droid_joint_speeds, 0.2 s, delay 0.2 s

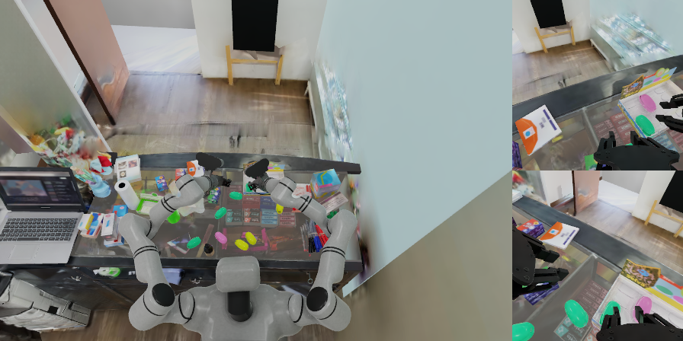R joints 71 83 -117 -78 -121 -67 201, 539 -31 88, 57 31 -76, 59 -80 11, 29. L joints -66 -82 100 89 125 86 -210, 520 92 127, 59 -25 -77, -39 -92 -1, 30. Camera -145 -20 1156, 57 -2 -82, 1 -100 3

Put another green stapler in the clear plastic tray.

[0.00, 0.03, -0.02, 0.04, 0.11, 0.06, -0.30, 0.52, 0.13, 0.08, -0.10, -0.03, -0.21, -0.08, 0.37, 0.52]
